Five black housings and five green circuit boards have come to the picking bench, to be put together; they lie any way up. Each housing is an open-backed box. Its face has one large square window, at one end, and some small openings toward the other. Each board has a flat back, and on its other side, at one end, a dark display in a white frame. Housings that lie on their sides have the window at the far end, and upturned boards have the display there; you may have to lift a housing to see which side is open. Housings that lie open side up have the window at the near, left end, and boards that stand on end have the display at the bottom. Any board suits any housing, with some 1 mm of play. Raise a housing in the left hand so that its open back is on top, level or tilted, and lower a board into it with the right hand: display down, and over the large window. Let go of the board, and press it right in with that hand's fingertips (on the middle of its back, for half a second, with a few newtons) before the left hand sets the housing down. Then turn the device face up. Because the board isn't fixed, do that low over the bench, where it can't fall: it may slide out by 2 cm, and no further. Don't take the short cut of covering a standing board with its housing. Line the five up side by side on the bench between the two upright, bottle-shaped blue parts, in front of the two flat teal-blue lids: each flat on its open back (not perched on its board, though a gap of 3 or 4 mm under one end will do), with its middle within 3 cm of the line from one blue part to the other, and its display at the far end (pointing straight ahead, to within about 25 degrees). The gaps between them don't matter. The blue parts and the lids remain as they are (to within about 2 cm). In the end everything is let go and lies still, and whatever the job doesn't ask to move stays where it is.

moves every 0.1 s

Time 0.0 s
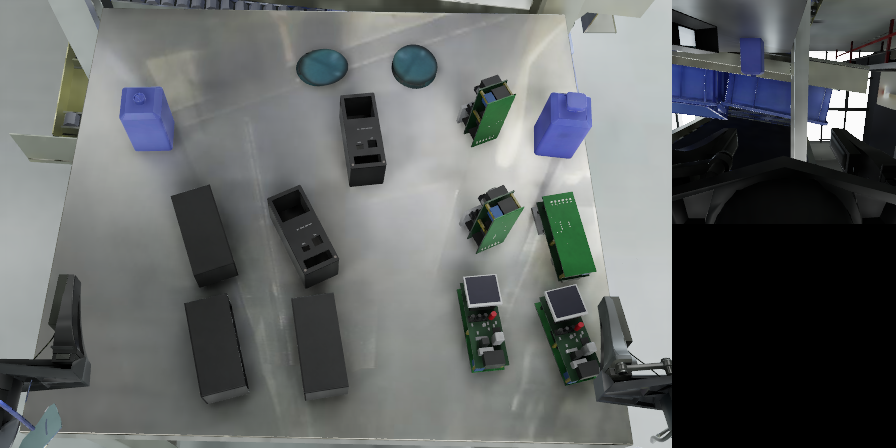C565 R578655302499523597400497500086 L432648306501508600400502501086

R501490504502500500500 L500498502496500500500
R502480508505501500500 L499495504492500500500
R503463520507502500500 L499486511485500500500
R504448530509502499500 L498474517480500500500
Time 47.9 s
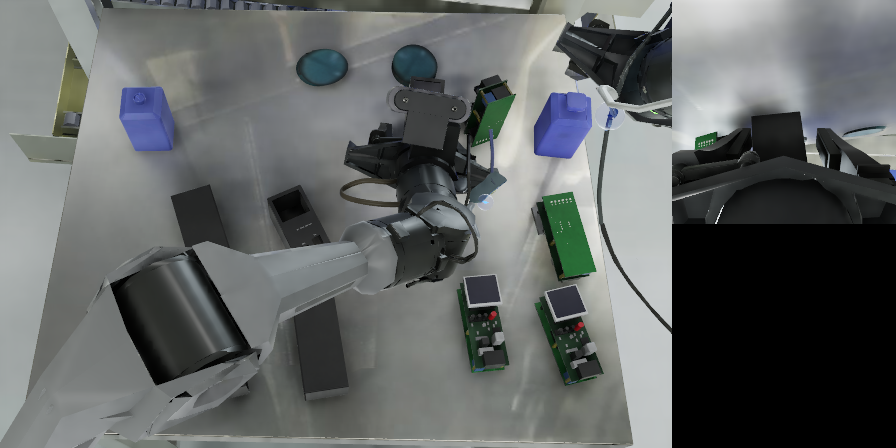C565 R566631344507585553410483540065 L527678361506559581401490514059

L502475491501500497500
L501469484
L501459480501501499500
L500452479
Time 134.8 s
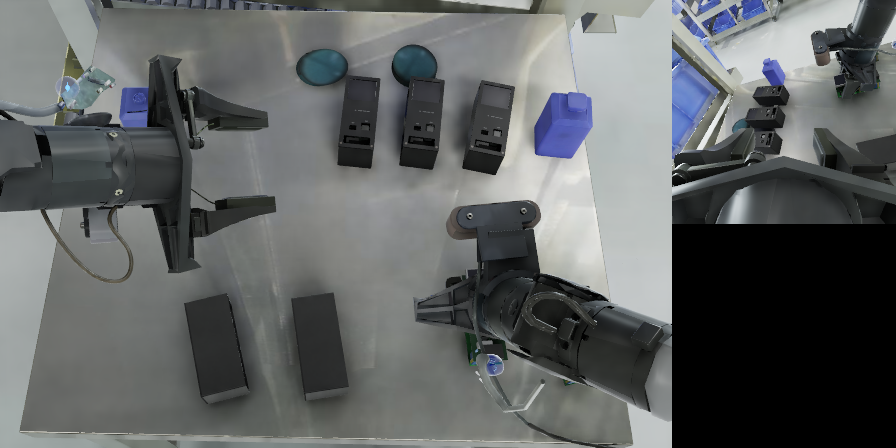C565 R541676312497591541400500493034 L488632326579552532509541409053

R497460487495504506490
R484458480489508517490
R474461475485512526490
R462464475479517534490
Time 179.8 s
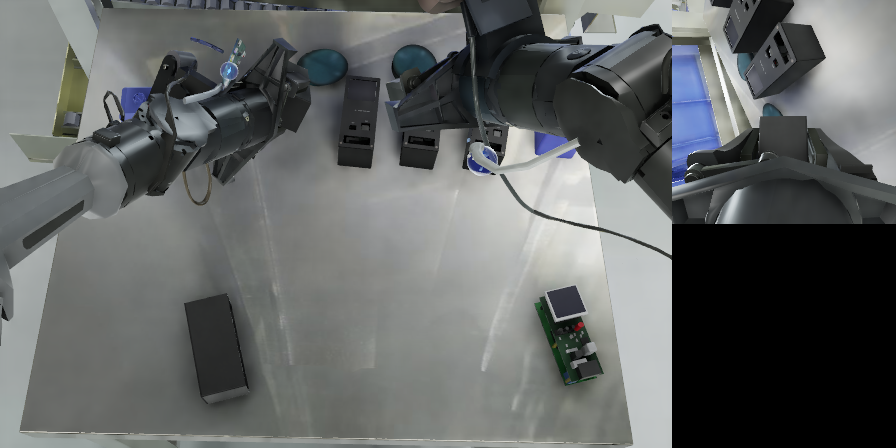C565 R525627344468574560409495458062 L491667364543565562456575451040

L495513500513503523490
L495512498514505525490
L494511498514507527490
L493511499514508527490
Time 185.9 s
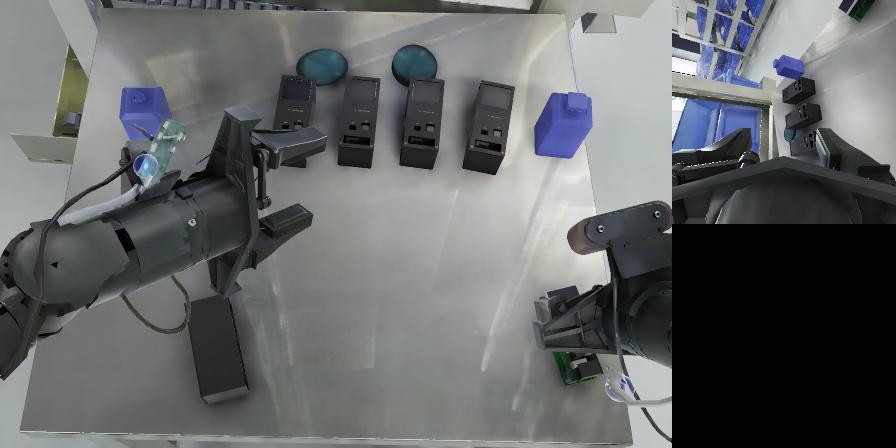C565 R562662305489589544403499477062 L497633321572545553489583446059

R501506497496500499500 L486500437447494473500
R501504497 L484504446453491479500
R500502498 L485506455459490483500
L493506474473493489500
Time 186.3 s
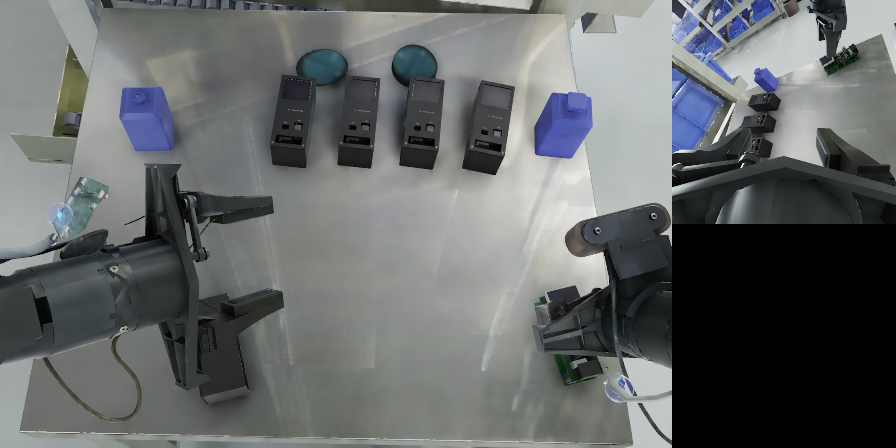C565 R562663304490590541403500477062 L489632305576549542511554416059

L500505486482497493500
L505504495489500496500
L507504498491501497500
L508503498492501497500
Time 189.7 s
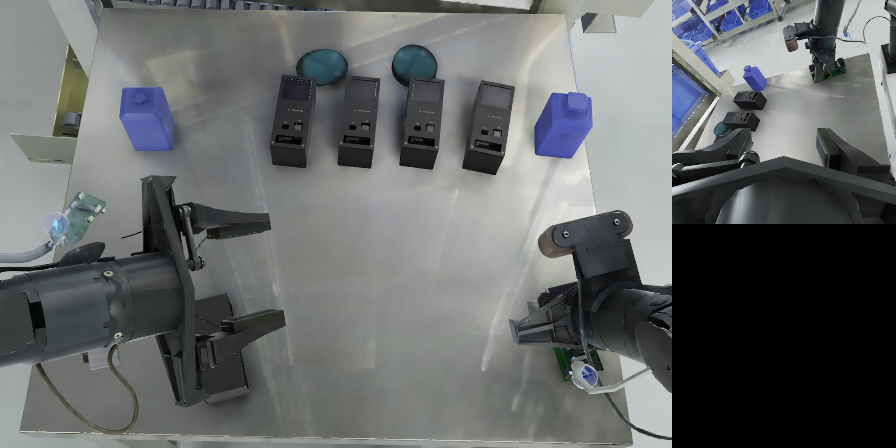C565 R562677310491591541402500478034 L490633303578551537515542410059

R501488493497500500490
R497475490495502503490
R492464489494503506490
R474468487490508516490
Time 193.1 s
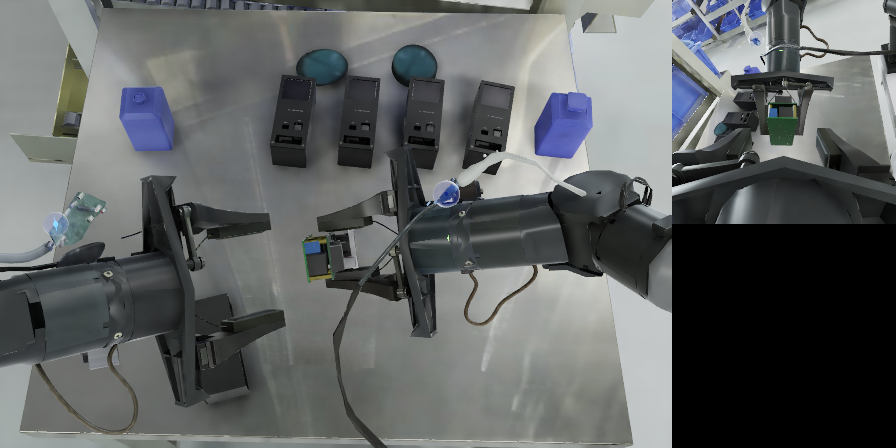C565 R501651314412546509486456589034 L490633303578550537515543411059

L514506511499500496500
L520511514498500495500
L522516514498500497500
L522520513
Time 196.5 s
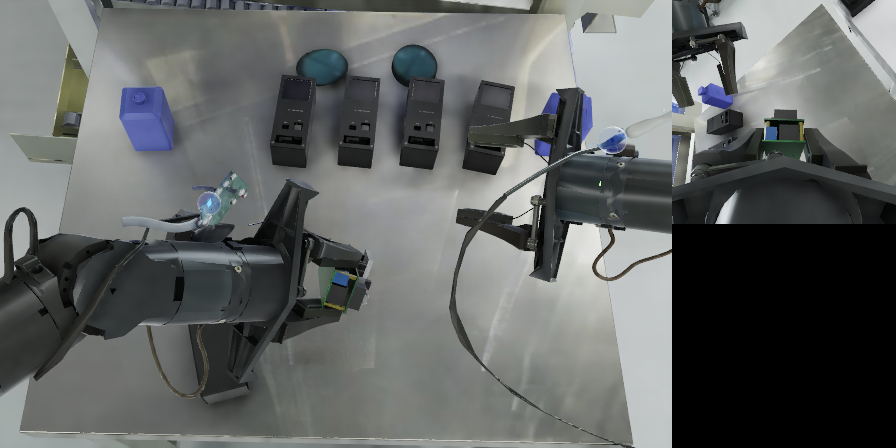C565 R536644331420546539516455588058 L505646304567570523464559428034

R567501532499523501500 L505523518528524536490
R560501524499521501500 L506522528530522536490
R553501518500518500500 L507519534532522535490
R533502510499511500500 L511516541534521535490
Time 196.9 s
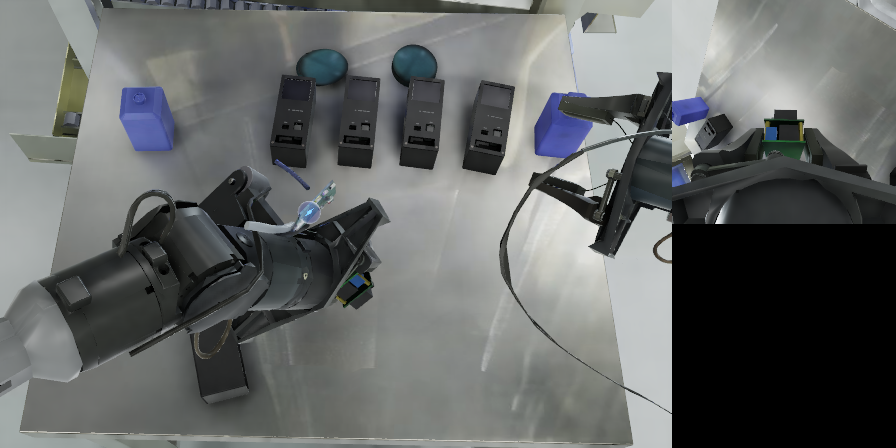C565 R555644338431546556536455582058 L507655310543585530426552458034

R517502505499505501500 L514512545536521534490
R506502502 L521508548537521533490
R503502501 L526505549539521533490
R502502501 L535502545539521531490
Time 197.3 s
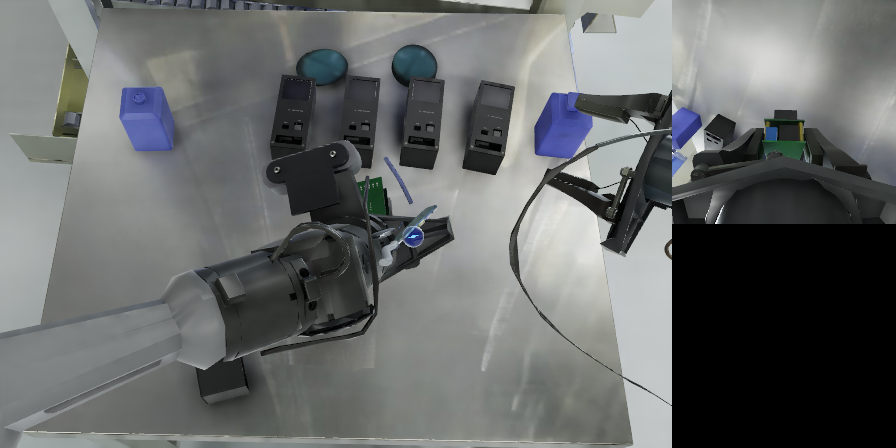C565 R557644339432546557538455581058 L514661322520584551405529491034

R502502502 L541500541540521529490
R502502501 L542500531534519523490
R501502501 L539500523529516518490
R501502501 L524492516521511511490
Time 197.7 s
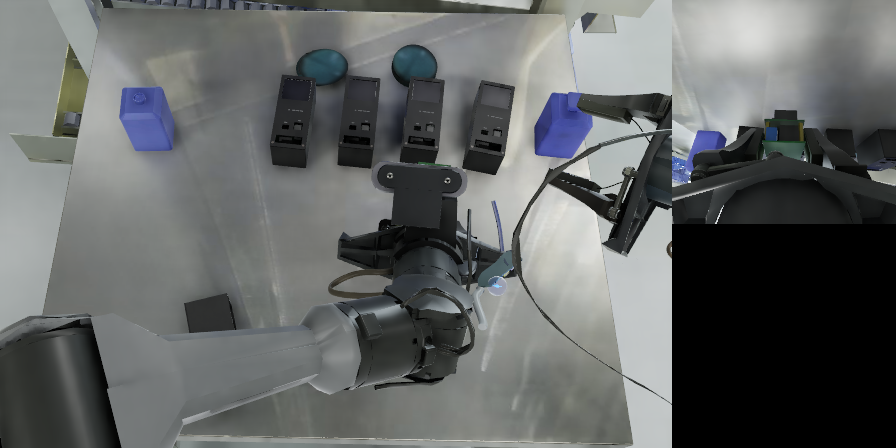C565 R558644339432546557538455581058 L528669328515572568401506515034

R500502501 L510484513516507506490
L501477513512503503490
L499475513511502502490
L498476512510503502490
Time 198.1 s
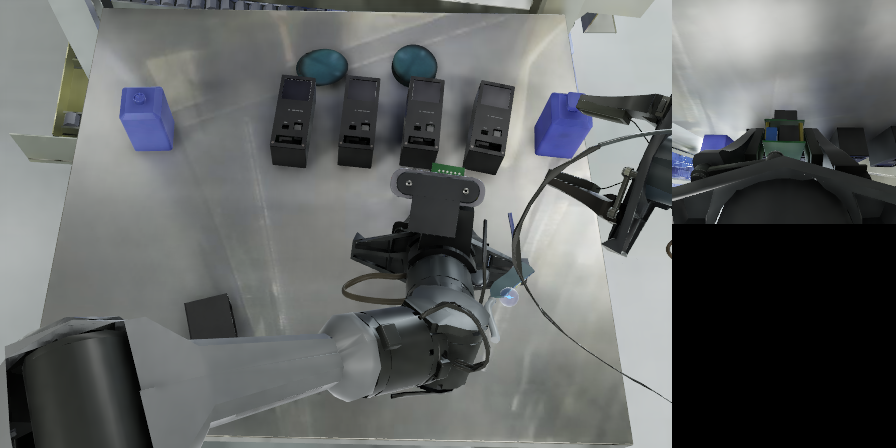C565 R558644339432546557538456581058 L530670329515569571402503517034

L497477511510503502490
L498479510509503502490
L498482508507502502490
L498488505505501501490
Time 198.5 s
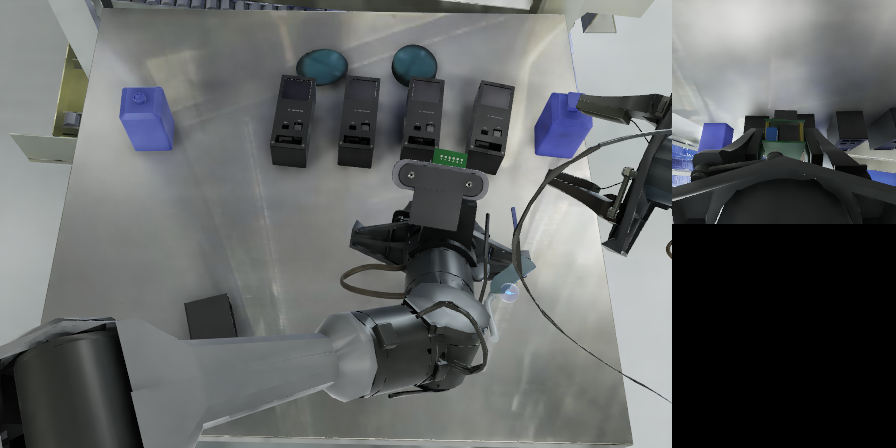C565 R558644339432546557538456581058 L530666331515565574402501519034

L499493503503501501490
L500496501
hold
hold
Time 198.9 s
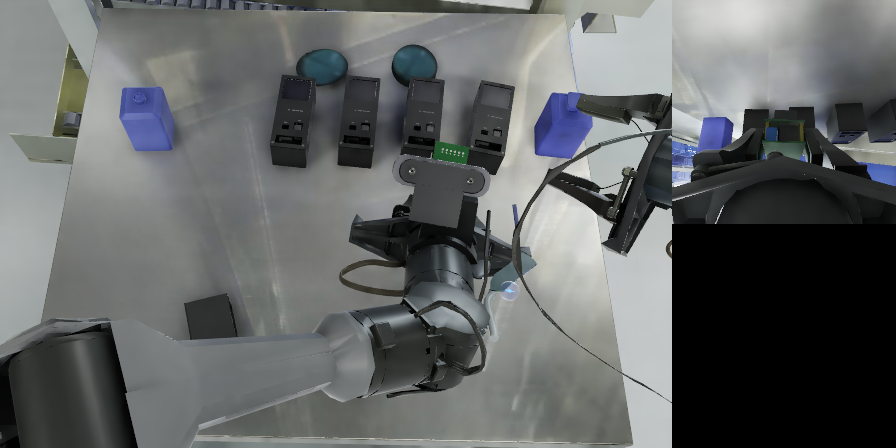C565 R558644339432546557538456581058 L530664331515564576402500520034

hold
L500503499
L500506498498500500490
L500511497497499500490
L501515496496499500490
L501521495494498500490
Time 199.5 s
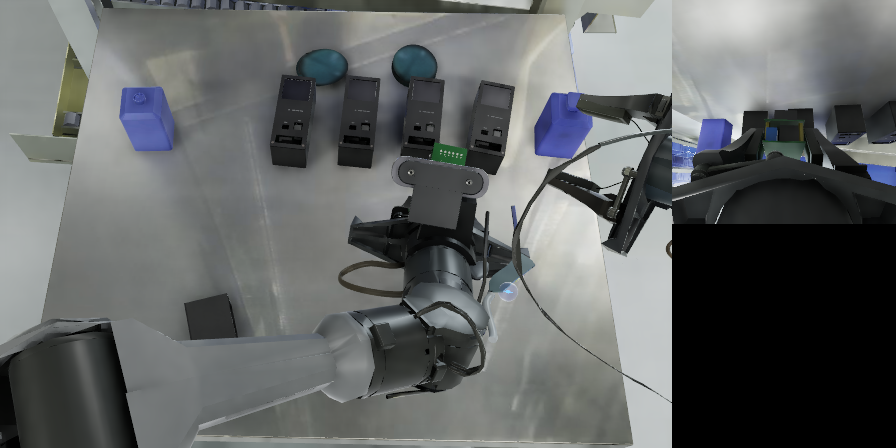C565 R558644339432546557538456581058 L529665331515564575402500519034

L501526493493498500490
L502529493493499500490
L503528493493499500490
L503526494493499500490
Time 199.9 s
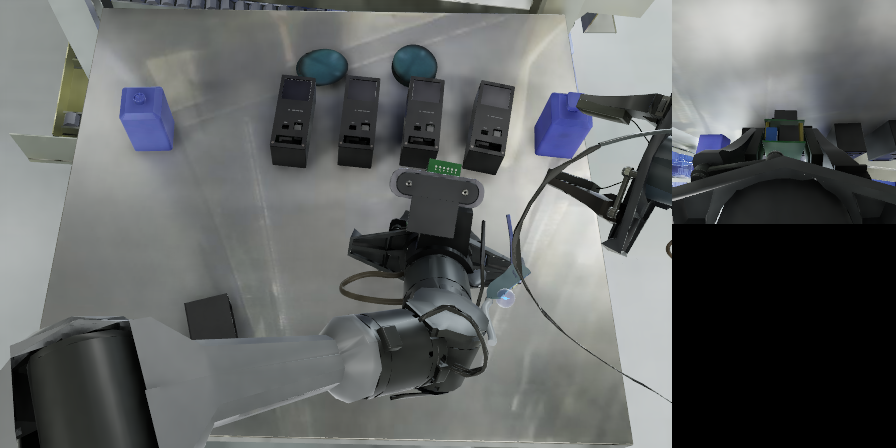C565 R558644339432546557538456581058 L529671329513568572402500518034

L502523495494499500490
L502517497495499500490
L502512498497499500490
L501510498
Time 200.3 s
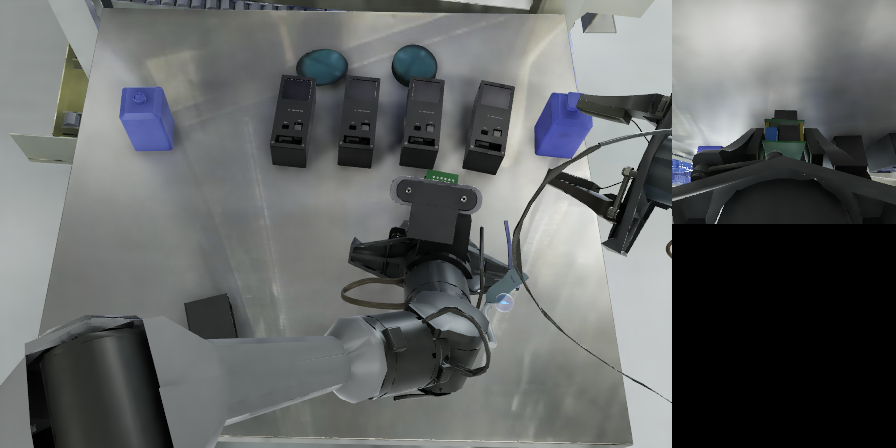C565 R558644339432546557538456581058 L529674329512570570401500517034

L502508499
L502508499498500499520
L502508499498500499520
L502506499498500499518
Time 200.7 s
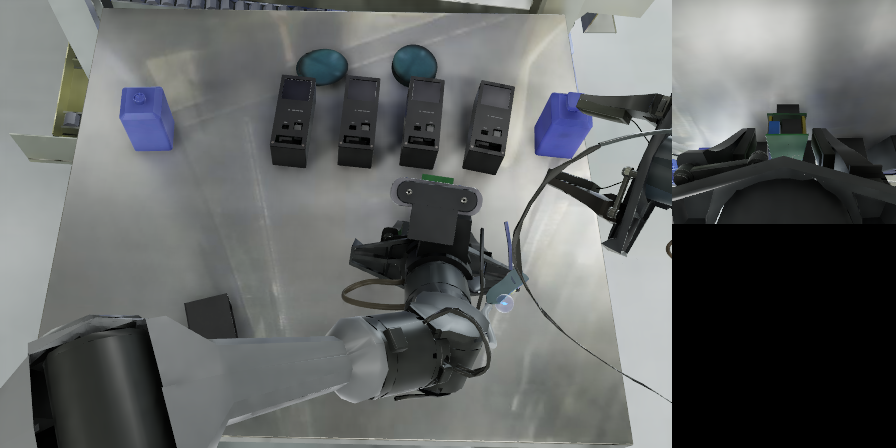C565 R558644339432546557538456581058 L530675328513570570401501517052

L500505499
L500504500
L500502500
hold
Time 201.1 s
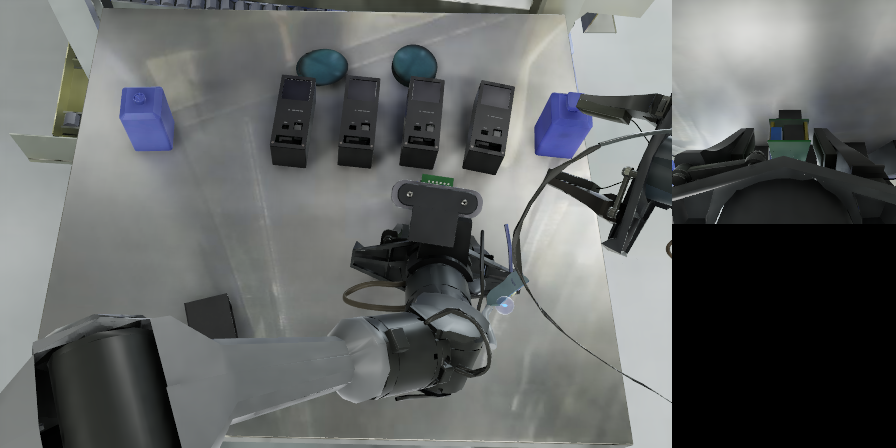C565 R558644339432546557538456581058 L530676328513571569402501517053

L498495498
L497490496499499501500
L497477491
L497464487
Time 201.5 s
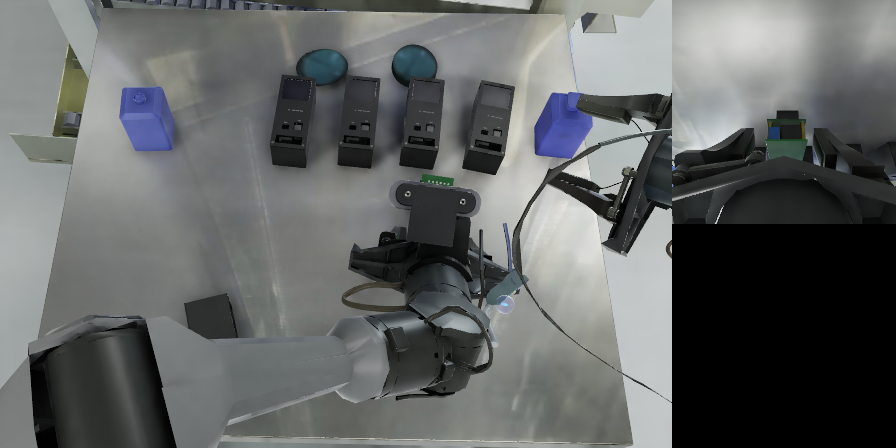C565 R558644339432546557538456581058 L529674327511572568401501515053

L500459480496502497500
L504462475492505494500
L509475468483508485500
L513485462476510477500
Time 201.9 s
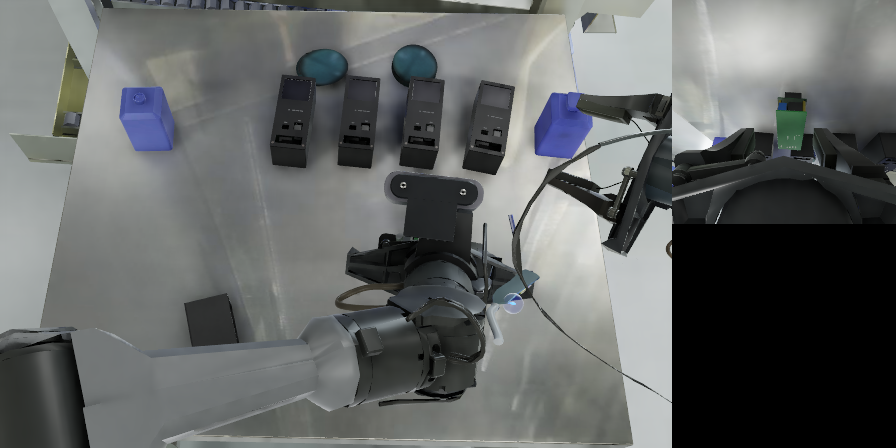C565 R558644339432546557538456581058 L529664319519579558402511517053

R493504497499495496500 L518482465474509466500
R486509494498490493500 L520474472475507458500
R471515489497480486500 L515455490483500451500
R461521486496473481500 L511439504491494447500
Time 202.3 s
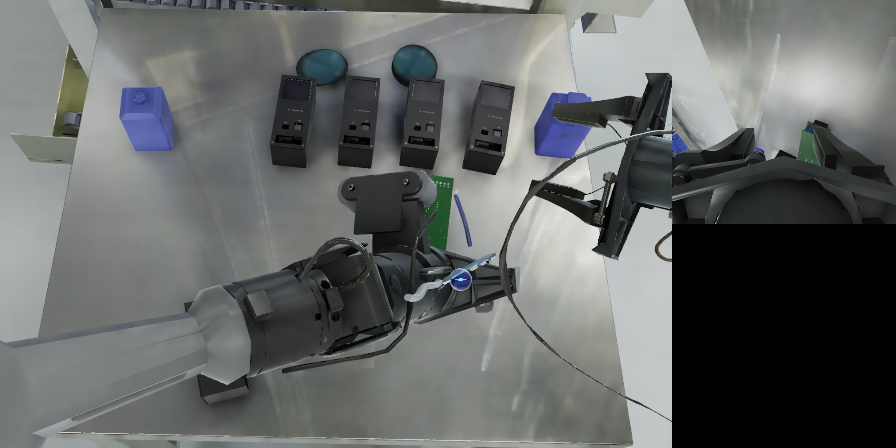C565 R551647337429553546522455586058 L531658311552578536415552511053

R455523483497468477500 L496428524500485448500
R455525481498466474500 L482423539505478450500
R457524482501466472505 L463428550510472457500
R459524483504466471505 L449433554512468462500
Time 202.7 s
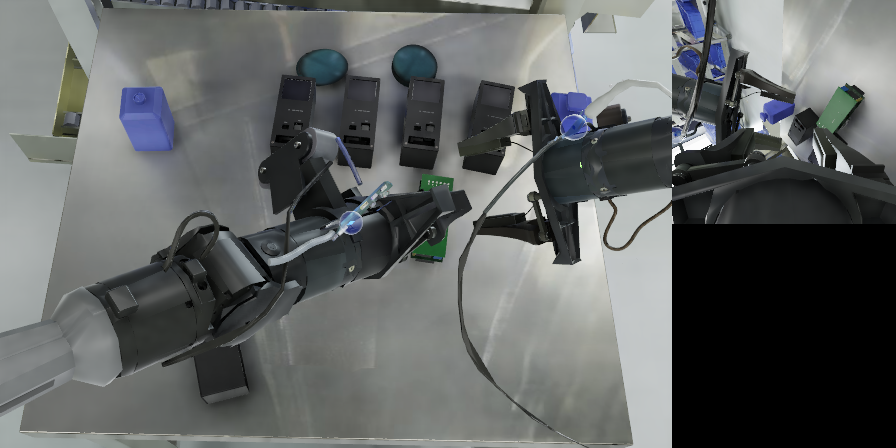C565 R535654330432572515474457586061 L522641321571550550444583496053

R461521485509466471500 L437444552513465469505
R462519488512466471500 L427453552514462475505
R460514492518466471500 L418465547513461482500
R458510496522466471500 L412474541512460487500
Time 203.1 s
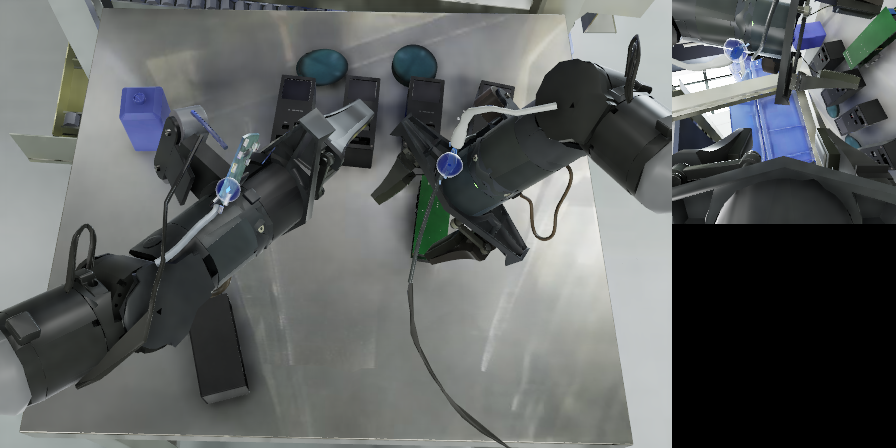C565 R519661324454589497429465561062 L502630333559529576468594489058

R452504498527467474500 L408483533509461491500
R447498500531467476500 L406490527507461494500
R440493496533468481500 L407497517505462497500
R435488493534469484500 L407501509504463499500
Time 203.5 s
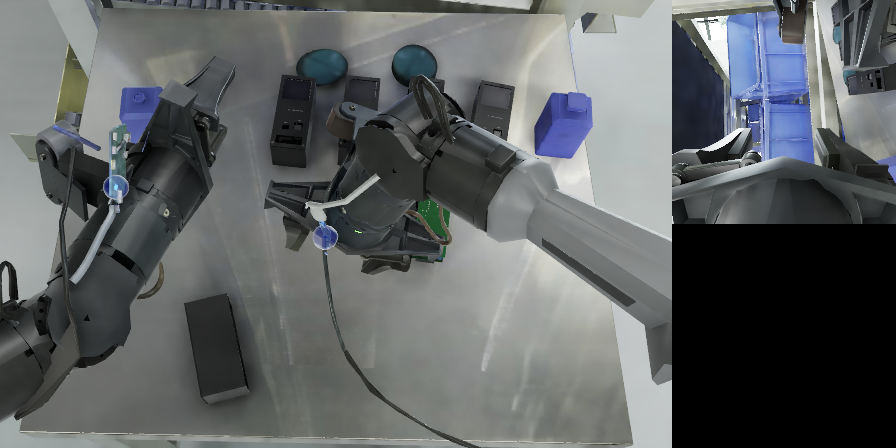C565 R500664317479598505404478518062 L475627339530522593482597483058

R433485486533472489500 L409506500501465500500
R433482481532474493500 L411510493499467501500
R441483479526479498500 L425512490498472502500
R448483478521482501500 L438512488498477504500
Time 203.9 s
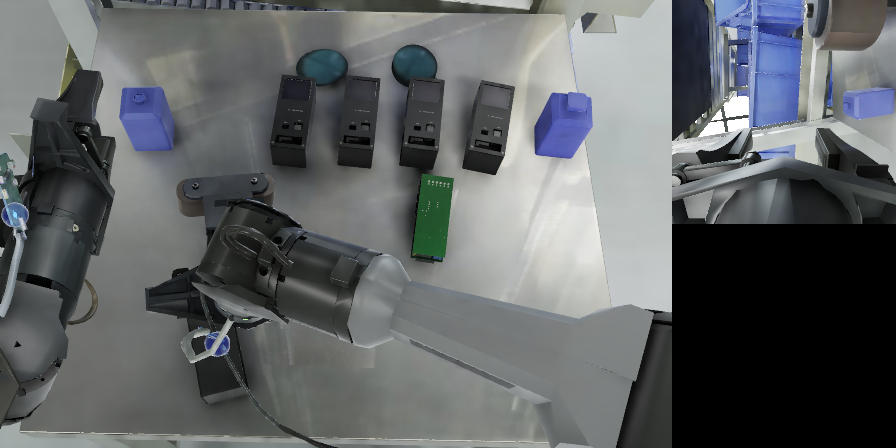C565 R479666305487597519402490484062 L450629336502522598492597478058

R467482492516490503500 L460509493499485505500
R482479507514495505500 L477506498499490506500
R492477517512499506500 L488504502499494506500
R494476520511500507500 L492504504499495506500
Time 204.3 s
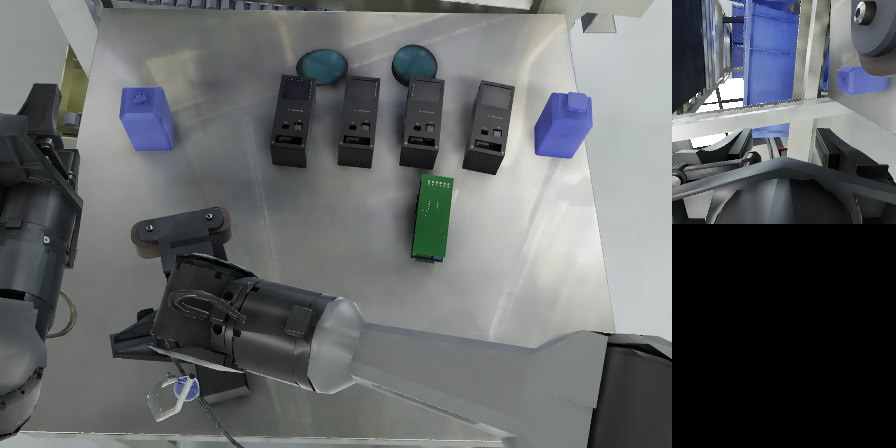C565 R474667300487597521403492477062 L444630334495523597494597477058

R494477520511500507500 L493503504499496506500
R494477520511499507500 L493503504499496506500
R494478518510499506500 L495503504499497505500
R495482514508499505500 L497503503499498503500
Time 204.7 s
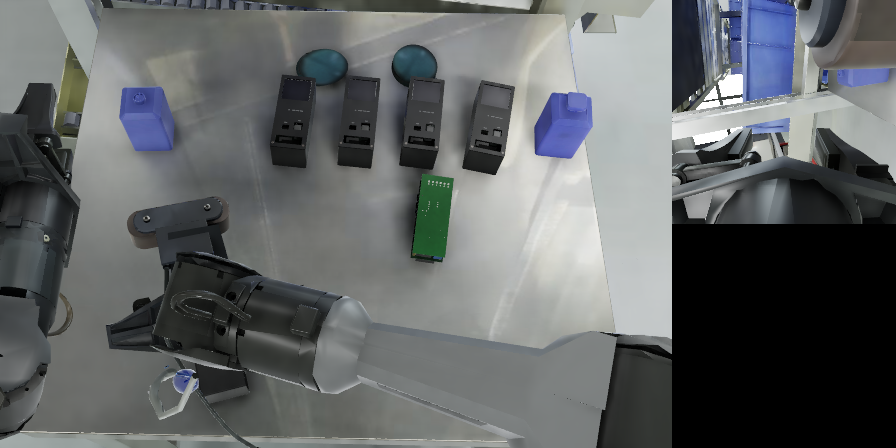C565 R473664303484595527403491476062 L443631335491523597491597476058

R497488510506500503500 L499502502
R499494506503500502500
R500497503
hold
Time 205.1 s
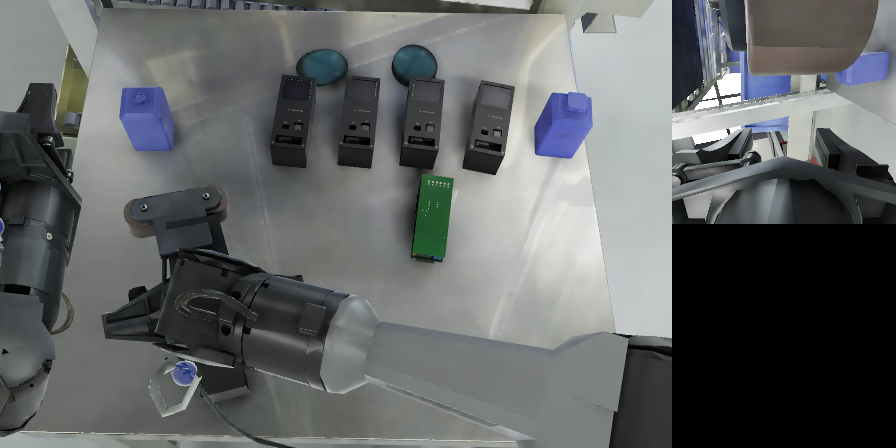C565 R473662305482593530404489476062 L443631335490523597490597476058

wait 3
R498506501
R496510502501499501500
R495520505
R495530506
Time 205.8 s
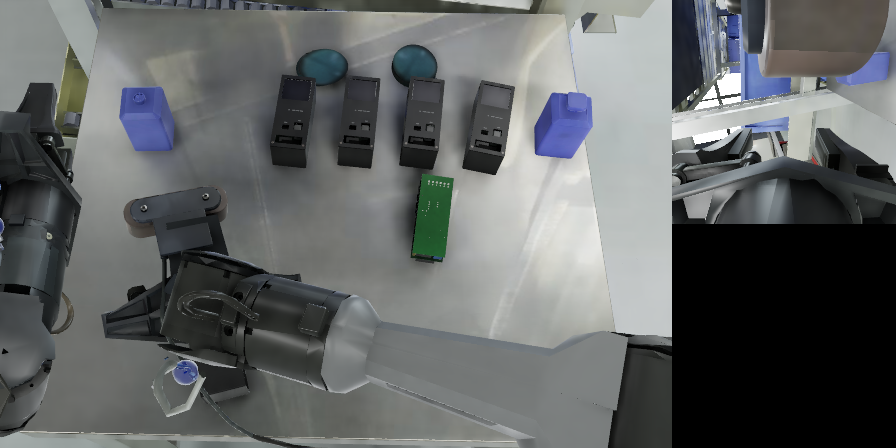C565 R472663306479593531404487475062 L443631335490523597490597476058

R495535507
R496537507
R498532505499501498500
R499526504499501497500
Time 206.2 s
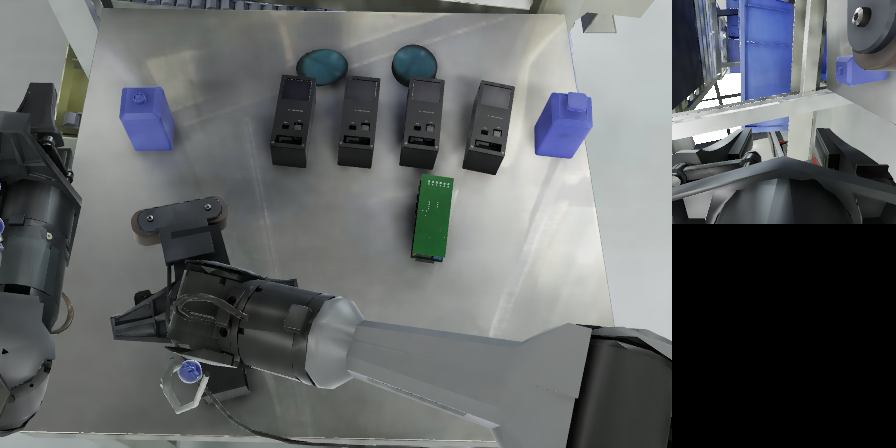C565 R471673308480593531404488475062 L443631335490523597490597476058

R500518502
R501512501
R500507500499500499460
R500506500499500499460
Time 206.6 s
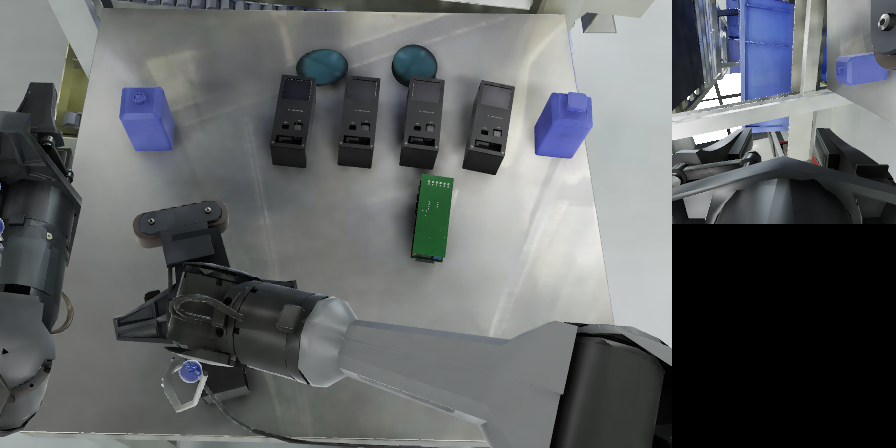C565 R471675308481593531404489475046 L443631335490523597490597476058

R501506500499500499460
R500506499499500499460
R500506499499500499460
R500505499499500499460
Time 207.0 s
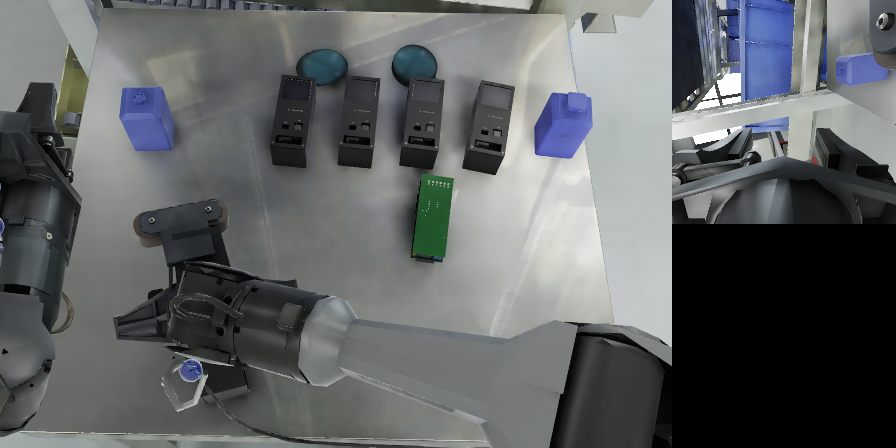C565 R471675308481593531404489475043 L443631335490523597490597476058

R500505499
R500504499
R502498498
R504492497499501498490
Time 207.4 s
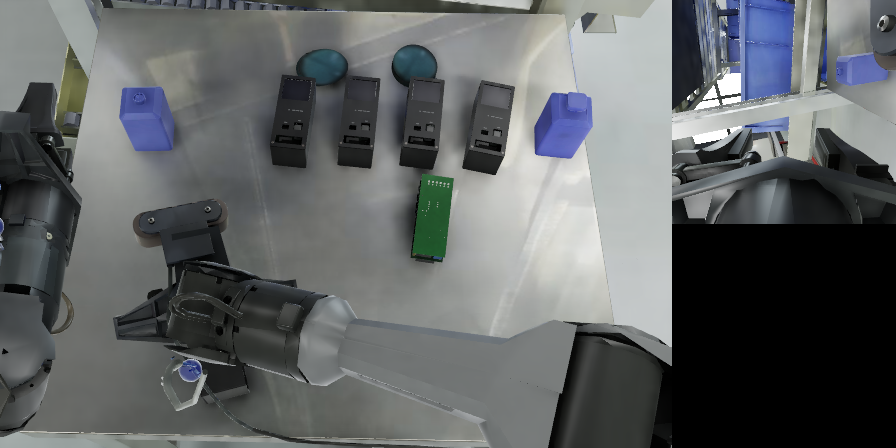C565 R471675308481593531404489475043 L443631335490523597490597476058

R504477496498501500490
R505462495496500503490
R509451502494501513490 L508496499501503502500
R514443509492502522490 L516493498502505503500
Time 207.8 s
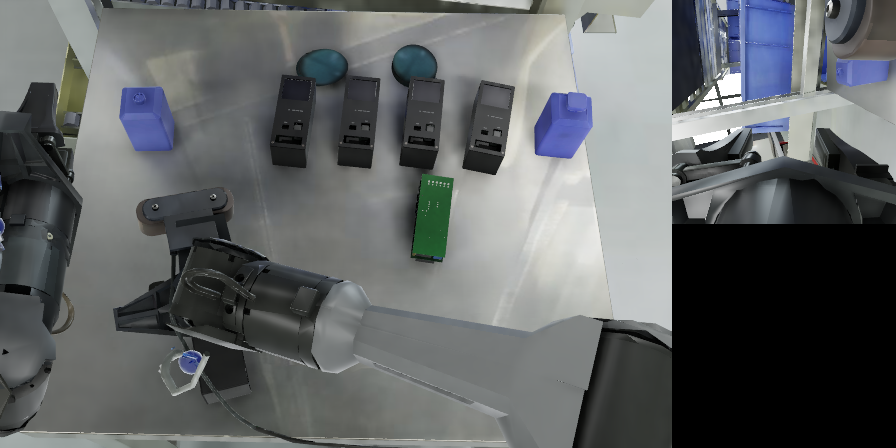C565 R473668308478594526404483477043 L444631335491523597490597476058

R527444522493507530490 L535489495504512505500
R536448530495510535490 L551486491505517508500
R546452534500515535490 L563489485505521511500
R552452535505518534490 L568492480505522512500
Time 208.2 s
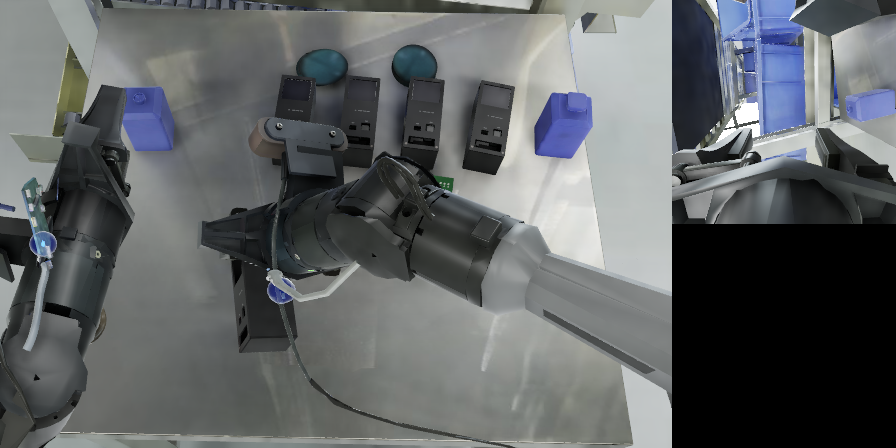C565 R488655317453584525412453492043 L460627331509518598480597484058

R557455532509520529490 L567499474505522514500
R561459531511522526490 L566504470505522515500
R556467523511520520490 L562511465505522517500
R551474517511517514490 L560516461506522519500
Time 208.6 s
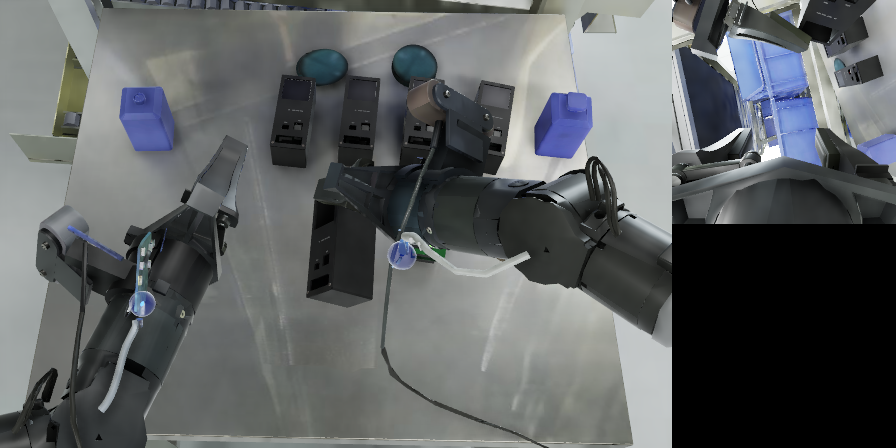C565 R508646325443569544424435504043 L482630321532518593463593495058

R530482510508511509490 L555521457507522520500
R513486507506506506490 L550526454507521521500
R501489506504503505490 L540528456507519520500
R497490506503502505490 L532527460507516518500
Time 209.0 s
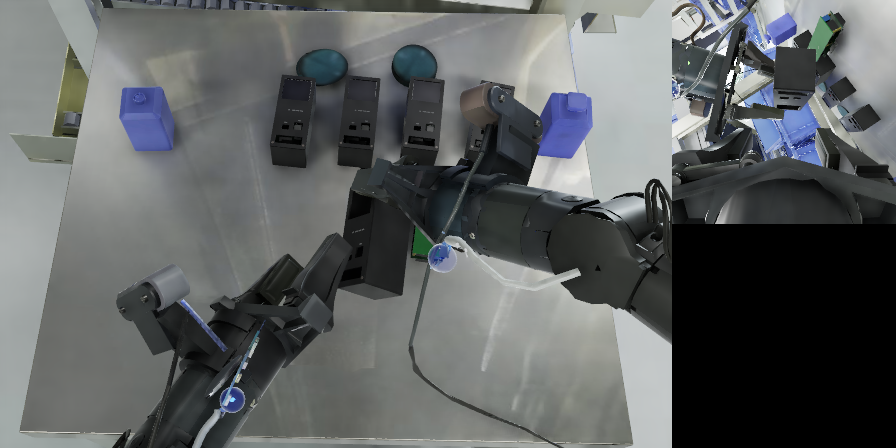C565 R514644325443566549426433505043 L500638306551522583445583512058

R497490506502502505490 L516517476506509512500
R497490506502503505490 L504507490505504506500
R498492505502502504490 L496500499504500503500
R498494504502502502490 L494499501503499502500
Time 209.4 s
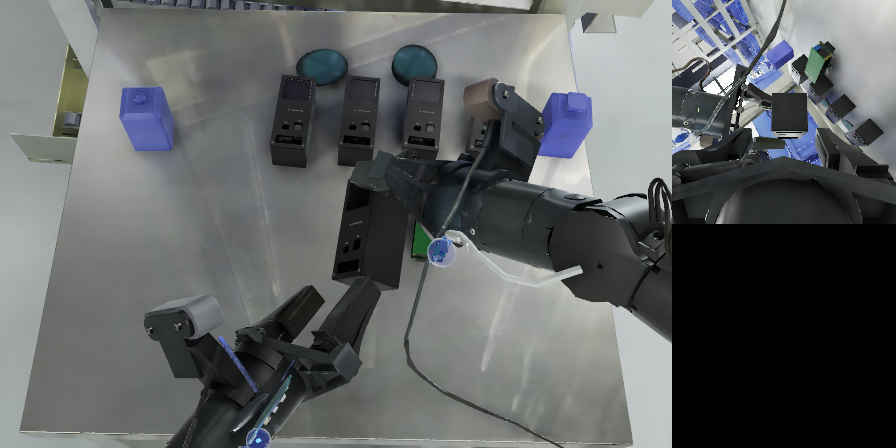C565 R514643326442563552428430505043 L504641301555523580441579518058

R499496502 L494498501503499502500
R499498501 L494498501503499501500
L495498502
R498499500 L496498501
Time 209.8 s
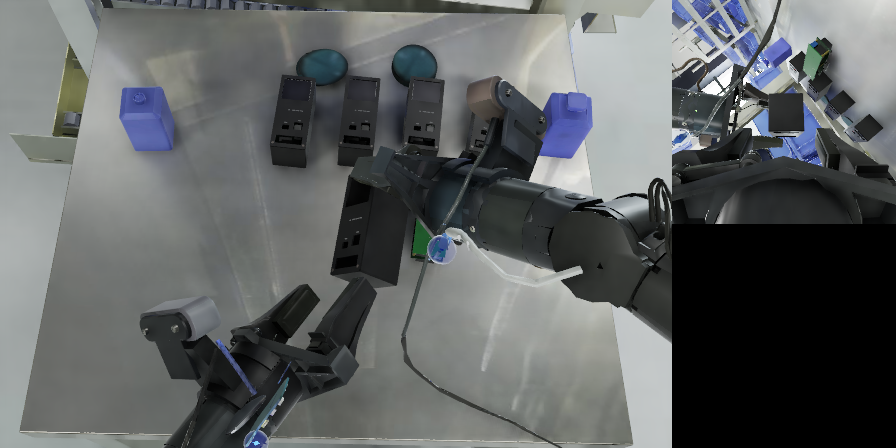C565 R514642327443563552429430507043 L503642301554523581439577519058

L498498501
L499498500
hold
hold
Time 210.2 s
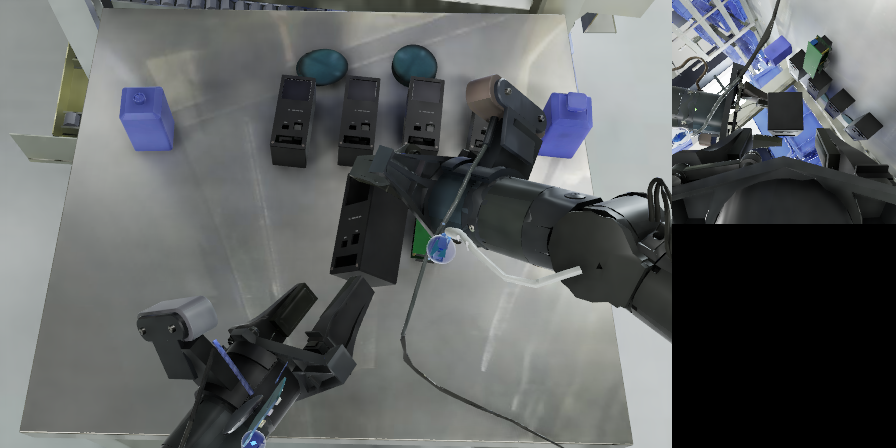C565 R514642327443563553429430506043 L502641302554522581440577519058

hold
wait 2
L504501503
L507501506500501499500
L511504513
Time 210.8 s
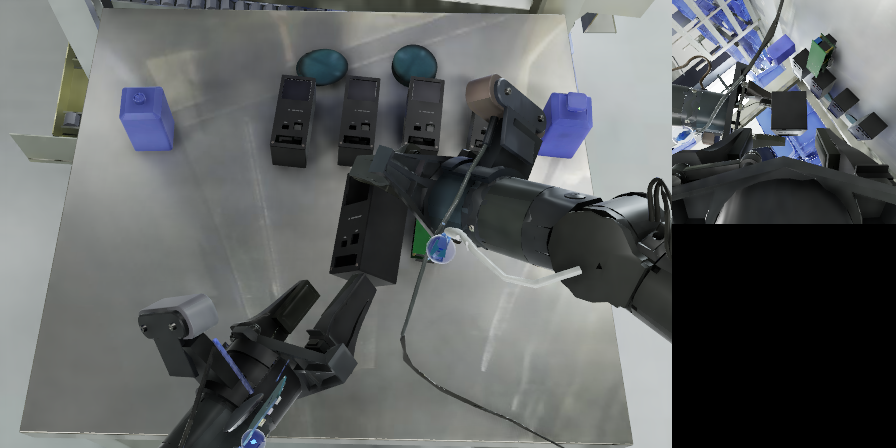C565 R514642327442563553429430506043 L503640302555520581441578521058

L515509519
L518511521499500500500
L518510522
L514508520
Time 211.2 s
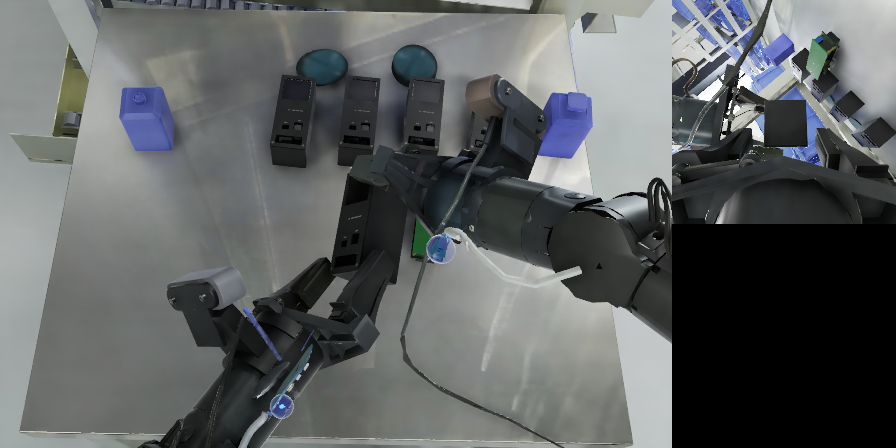C565 R514642327442563553429430506043 L507644309555520581440577522058

L511507519498498499500
L507504513498498499500
L503501508498498499500
L501500505498498498460
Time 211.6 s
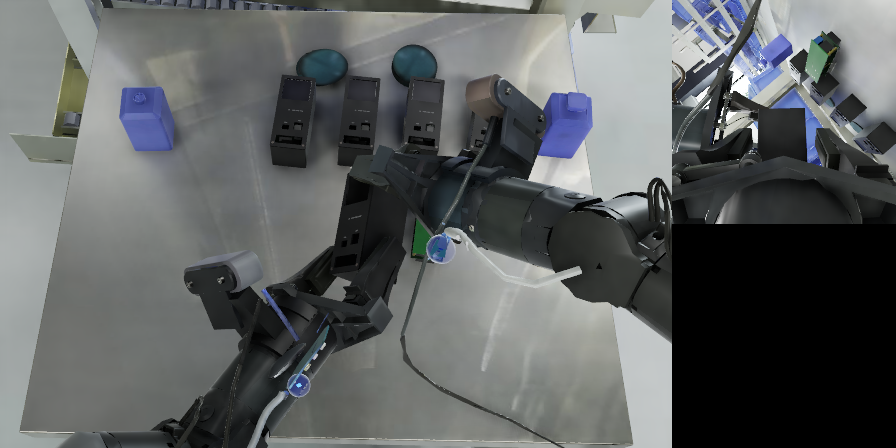C565 R514642327442563553429430506043 L509645312555521581439577521051

L501499504498498498460
L500499504499498498460
L500499504499498498460
L500499503499498498460
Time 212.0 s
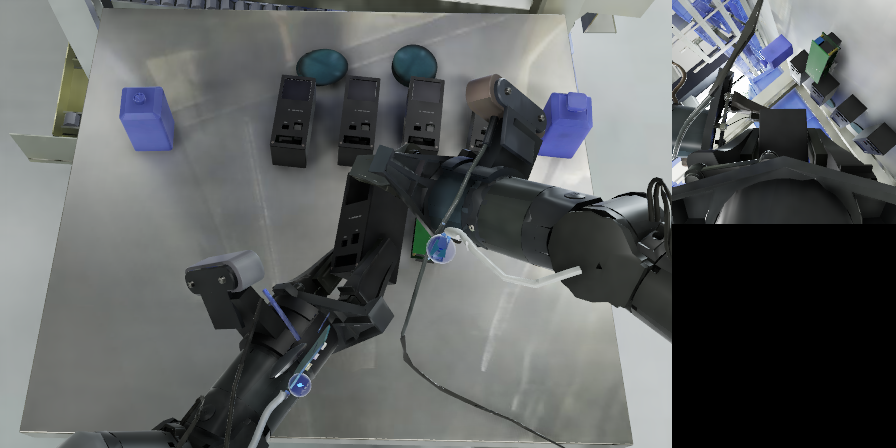C565 R514642327443563553429430506043 L510645312555521581439577521040

L500499503499499498460
L500499502
hold
R500500498499499500516
